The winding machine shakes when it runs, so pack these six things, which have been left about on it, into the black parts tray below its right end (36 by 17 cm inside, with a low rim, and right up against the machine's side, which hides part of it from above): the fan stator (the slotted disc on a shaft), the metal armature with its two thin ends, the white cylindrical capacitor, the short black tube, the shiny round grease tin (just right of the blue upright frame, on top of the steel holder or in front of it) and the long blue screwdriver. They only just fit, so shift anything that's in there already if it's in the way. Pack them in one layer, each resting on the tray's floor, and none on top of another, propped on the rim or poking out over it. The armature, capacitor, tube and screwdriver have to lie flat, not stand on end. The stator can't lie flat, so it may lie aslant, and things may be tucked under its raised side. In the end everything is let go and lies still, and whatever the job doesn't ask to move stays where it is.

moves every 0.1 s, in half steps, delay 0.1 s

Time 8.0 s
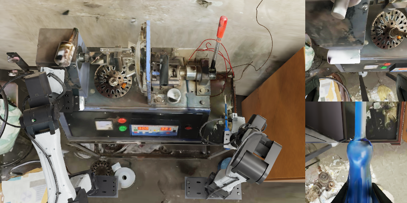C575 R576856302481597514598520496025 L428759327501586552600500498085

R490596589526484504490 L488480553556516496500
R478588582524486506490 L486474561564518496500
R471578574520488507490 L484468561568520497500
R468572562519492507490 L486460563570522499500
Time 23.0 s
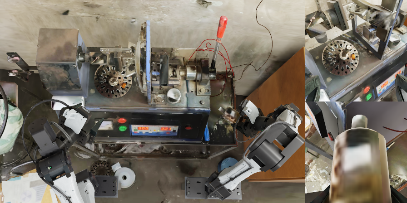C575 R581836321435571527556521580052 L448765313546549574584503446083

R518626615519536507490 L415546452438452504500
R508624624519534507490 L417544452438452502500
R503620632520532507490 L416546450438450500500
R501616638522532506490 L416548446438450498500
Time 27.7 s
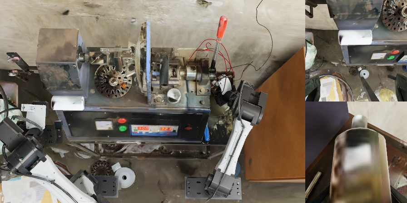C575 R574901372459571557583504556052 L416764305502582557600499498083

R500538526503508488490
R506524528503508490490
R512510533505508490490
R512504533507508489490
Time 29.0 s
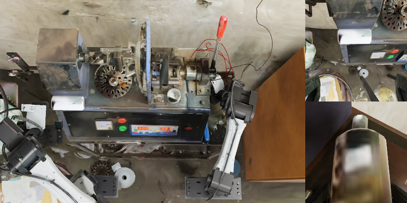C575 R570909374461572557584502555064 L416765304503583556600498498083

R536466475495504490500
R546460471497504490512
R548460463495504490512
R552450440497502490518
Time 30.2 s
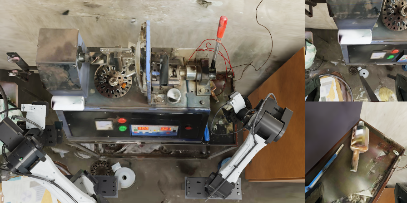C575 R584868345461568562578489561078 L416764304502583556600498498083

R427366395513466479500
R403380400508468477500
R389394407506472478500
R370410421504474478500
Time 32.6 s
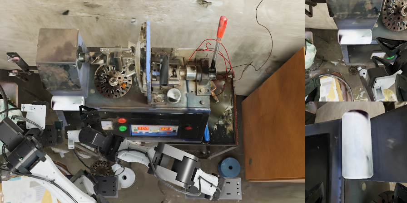C575 R430812321444550566502421562078 L416764304502583556600498498083

R487534543513514479500
R510530533511516481500
R524524528509516483500
R532520526509516485500
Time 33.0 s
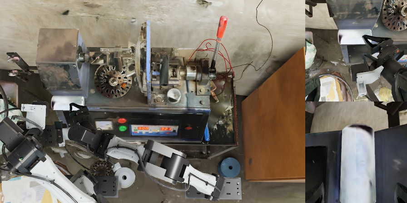C575 R423815323445550567499420560078 L416764304502583556600498498083

R532518526509518485500
R532518526509518485500
R532518526509518487500
R530518524509516487500
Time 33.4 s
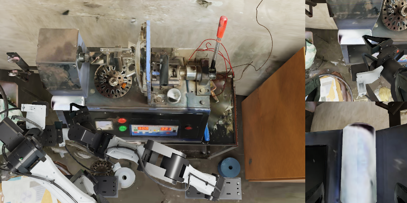C575 R423815324445550567499420560078 L416764304502583556600498498083

R530516524509516487500
R530518524509516487500
R530518524509516487500
R530518524509516487500
R530516524509518487500
R530518524507518487500
R530518524507518487500
R530518524507516487500
R530518524507516487500
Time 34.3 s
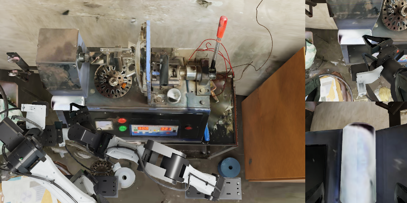C575 R423815324445550567498420559078 L416764304502583556600498498083

R530518524507516487500
R530518524507516487500
R530518524507516487500
R530518524507516487500
R528516522507516489500
R523510518507514491500
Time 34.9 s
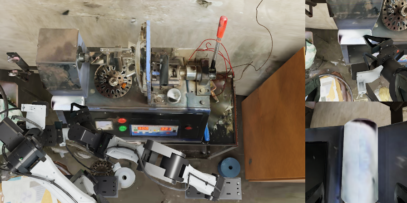C575 R424816324448551568497419559078 L416764304502583556600498498083

R517502515506510496500
R513496513506508498500
R511496511506506498500
R509496509504506498500
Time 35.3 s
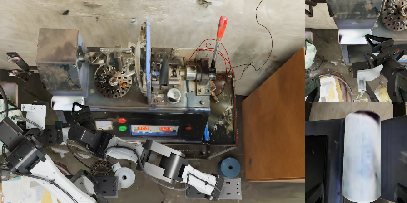C575 R425817325450552570497419558078 L416764304502583556600498498083

R510504523506510498500
R509510538506516498500
R501516546506516496500
R500520554506516496500
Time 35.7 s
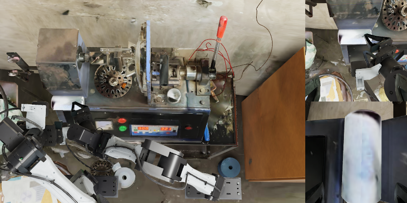C575 R424819326452551571497418557078 L416764304502583556600498498083

R497520548504510496500
R493522541502504498500
R494518530
R494514522
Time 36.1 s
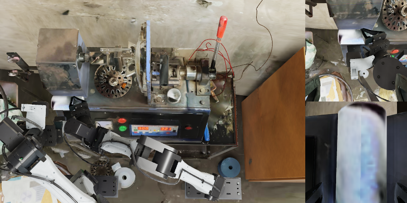C575 R422822332454551573498418557078 L416764304502583556600498498083

R499506516502502498488
R503502512502502500488
R505500510502502500493
R507500510
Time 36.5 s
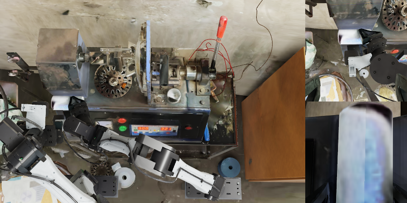C575 R421824334454551572498418557066 L416764304502583556600498498083

R507500510
R507500510
R504498506502504500460
R500498502502502502460
R504506498498502498460
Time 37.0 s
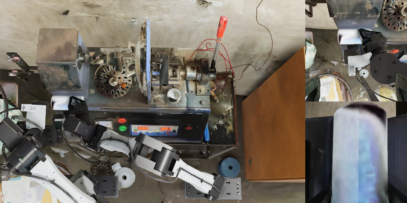C575 R421822334454550573499417556056 L416764304502583556600498498083

R504504498500502498460
R504504500500502500460
R504504500
R507462491502506506490
R511418483505508512490
R528406472505510516490
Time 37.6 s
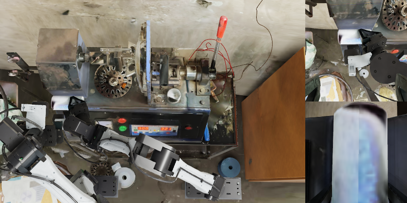C575 R421823334454550573499417556056 L416764304502583556600498498083

R541396459505512520490
R572398461504514526490
R596406471502518528490
R625420475496518530490
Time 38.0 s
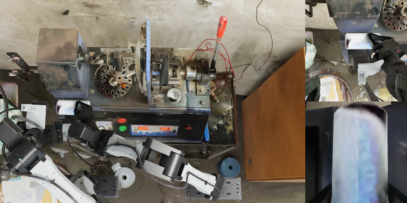C575 R430817327455552573500419558056 L416764304502583556600498498083

R633424475494518534490
R645428476493520539490
R649430484493522541490
R654440488493524539490
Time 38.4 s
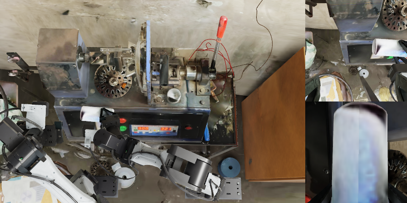C575 R455814320458555572508423563055 L416764304502583556600498498083

R656448487490524535490
R656454489490524535490
R658460489488524533490
R660470493488524531490
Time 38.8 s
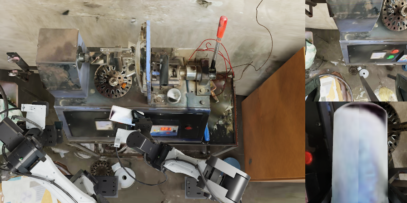C575 R482809318460555574525429566055 L416764304502583556600498498083

R662482491486524529490
R660494493486522525490
R658504491483520521490
R656514491481518519490
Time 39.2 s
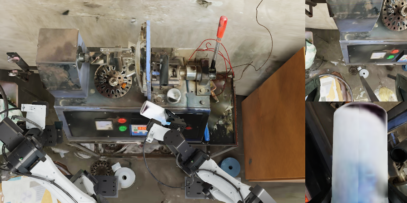C575 R511806319465553577546437563055 L416764304502583556600498498083

R652524490479516519490
R644532490477512520490
R634532491477508522490
R622542496480504525490
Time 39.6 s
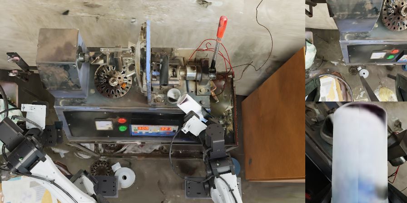C575 R544807321479557580566448554055 L416764304502583556600498498083

R611538506486502527490
R604538525494502526490
R609534543502506524490
R610544561505514518490
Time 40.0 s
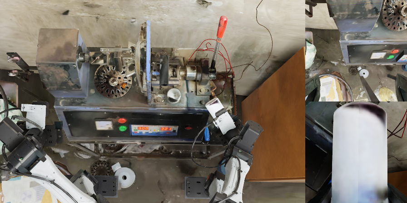C575 R568822319481570569582473550055 L416764304502583556600498498083

R613556570505522514490
R600570587503526508490
R591584598499532508490
R574594609494538506490
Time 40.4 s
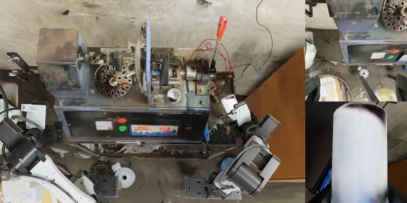C575 R584838327480574564591489541055 L416764304502583556600498498083

R560600616490542505490
R535602624488542505490
R521604625486542505490
R510604620486542503490
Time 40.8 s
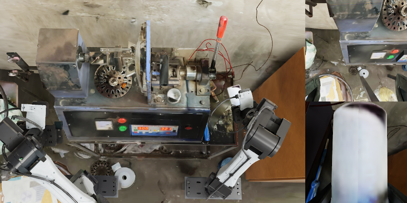C575 R591859344487580558597497526055 L416764304502583556600498498083

R502604612484542503490
R495596597486538503490
R491590581486536503490
R492578555486530503490
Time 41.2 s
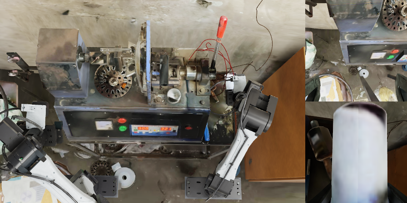C575 R590877363495584554599499511055 L416764304502583556600498498083

R491572539486526503490
R493556520488518503490
R495546510492514501490
R496526500494510500490
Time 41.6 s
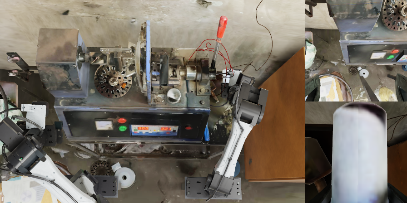C575 R589889370499587550600501501055 L416764304502583556600498498083

R498510498496506500490
hold
R496496504
R496496504
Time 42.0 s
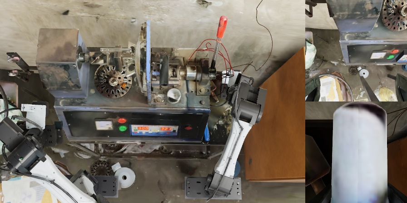C575 R589892369500588548600501499055 L416764304502583556600498498083

R496496504
R496496502
R496496502
R496496502
R496496502
R496496502
R496496502
R496496502
R498496502
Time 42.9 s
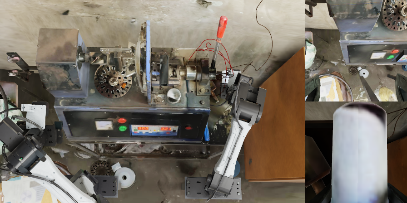C575 R589892369500588547600501498055 L416764304502583556600498498083

R500496502
R502496502
R502496502
R502496502
R502496502
R502496502
R502496502
R502496502
R502496502
R502496502
R502496502
R502504506504502498490
R503512510
R505526510506502498490
R503540510506502498490
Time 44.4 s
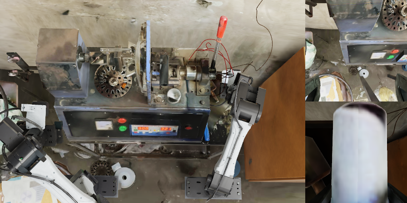C575 R589892370501588548600500498055 L416764304502583556600498498083

R500556504
R498564496
R498558496
R498548500
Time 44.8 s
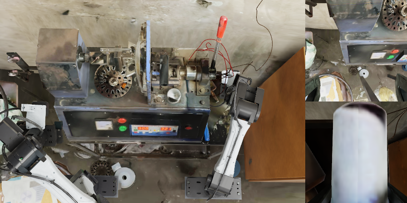C575 R589898371501587549600500498055 L416764304502583556600498498083

R500538502
R500532502
R495530492500502500490
R495532484496502500490
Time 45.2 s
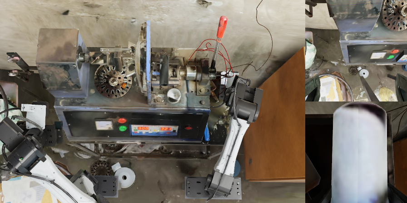C575 R589902371502587549600500497055 L416764304502583556600498498083

R493528484496502502514
R491524485496500502513
R491522487496500502512
R491522487
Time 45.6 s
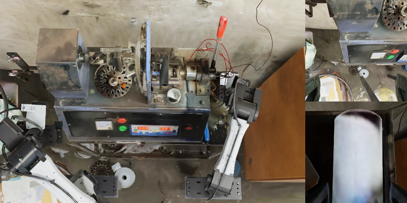C575 R589903371502587549600500497067 L416764304502583556600498498083

R495494492498500500500
R500466500
R500456496
R504448500
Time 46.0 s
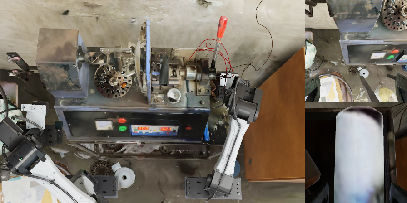C575 R589902370501588548600500497067 L416764304502583556600498498083

R504444496502498500500
R501450482
R500436470494496506508
R504418472495494510508
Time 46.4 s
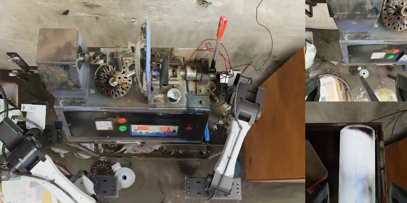C575 R589892370502587549600499497069 L416764304502583556600498498083

R512390463491494517485
R519374455487494519482
R506362435482494523490
R486358419478492526500
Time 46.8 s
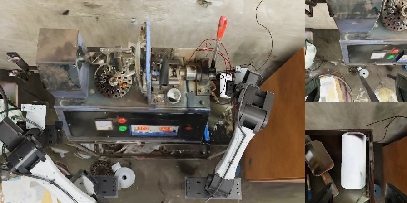C575 R593872368497587549600504498057 L416764304502583556600498498083

R453362405472488528500
R431368398470488530500
R411376396470490530500
R398380393468492530500
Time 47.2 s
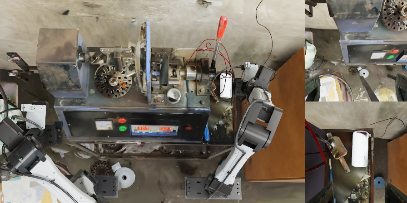C575 R591845360489589544599512500057 L416764304502583556600498498083

R383384400468494528500
R370382413470494528500
R356392422470496528500
R353398428468498526500
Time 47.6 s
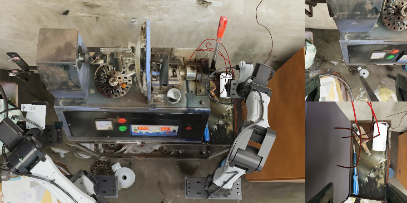C575 R576822350480591538598520504057 L416764304502583556600498498083

R346404446470502524500
R343406459471504522500
R340416473471508520500
R343426485471510518500
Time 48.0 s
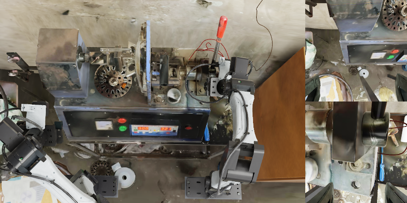C575 R551805346471591529596528507057 L416764304502583556600498498083

R355442494473512514500
R370462501471514512500
R396494503470514508500
R412512506472512504500
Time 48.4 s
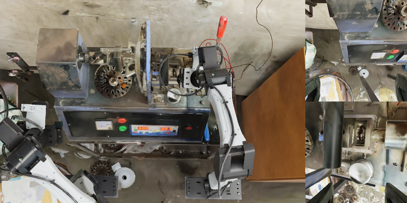C575 R526792349464590525593536506057 L416764304502583556600498498083

R440528502478512501500
R458536503482510499500
R482532501486508499500
R492526505492506499500
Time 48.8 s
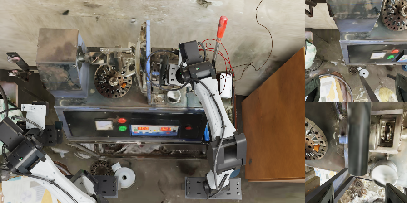C575 R515793349462591519592539500057 L416764304502583556600498498083

R496516504494504498500
R498514504
R498514502
R498514502
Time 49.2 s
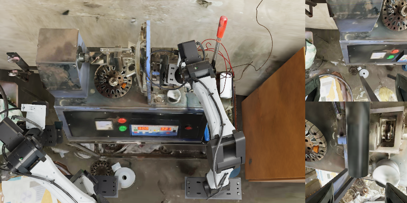C575 R515794349462591519592539497057 L416764304502583556600498498083

R498514502
R498514502
R498512502
R498508500
R498504500
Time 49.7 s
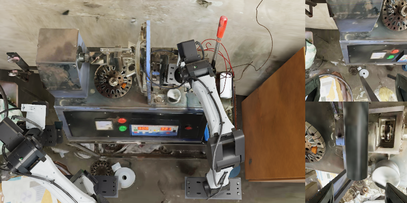C575 R515795350463591517592538496057 L416764304502583556600498498083

hold
hold
hold
R500504496
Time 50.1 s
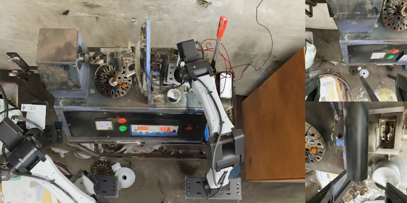C575 R515795350463591518592538496057 L416764304502583556600498498083

R494522496498498498500
R488540495496498498500
R482558499
R480570501496498496500
R480566505
R483556509
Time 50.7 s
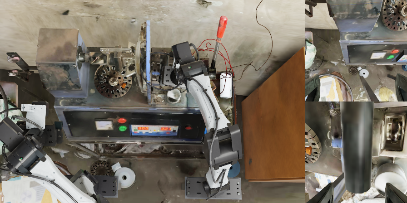C575 R512803350464592515593537497057 L416764304502583556600498498083

R487542509
R491534509
R496524504500500500488
R498518500500500500488
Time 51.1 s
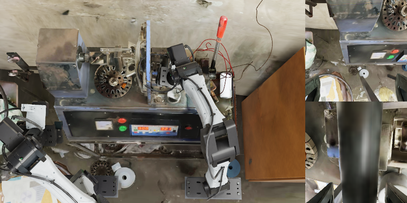C575 R509808351464592515593536498054 L416764304502583556600498498083

R502514496498500500493
R502512496
R502514494
R502512494
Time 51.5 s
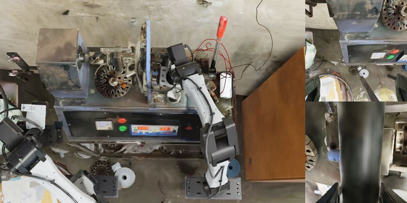C575 R509809352464592516593537498045 L416764304502583556600498498083

R502504498500500500460
R500496502502500502460
R500496502500500502468
R500498502500500502468
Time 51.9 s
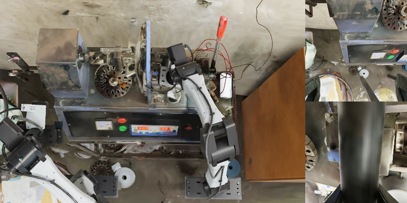C575 R509809352464592516593537498033 L416764304502583556600498498083

R500498502500500502468
hold
R508466497504498504490
R514436495508498505490
R528434472506496506490
R537438449504494506490
R561452424504494504490
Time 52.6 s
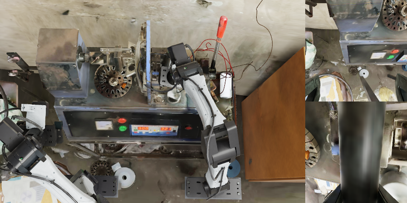C575 R510804350464592517593537499033 L416764304502583556600498498083

R576474405
R593494393500494498490
R601502391504494498490
R613516394506492496490
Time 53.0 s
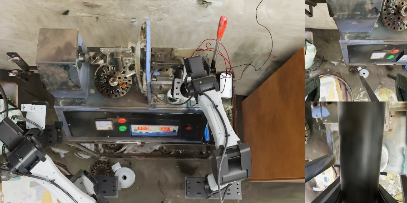C575 R523801337464592517593536498033 L416764304502583556600498498083

R621528400506490496490
R625546423508488495490
R626562439510486495490
R621582456508484495490
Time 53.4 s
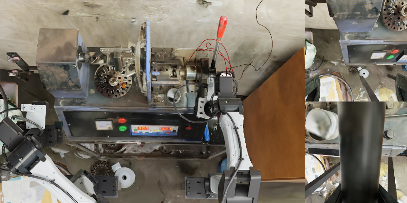C575 R544807322468593518594533496033 L416764304502583556600498498083

R618592470508482495490
R612604490508482493490
R610618503506480494490
R602626519507480491490
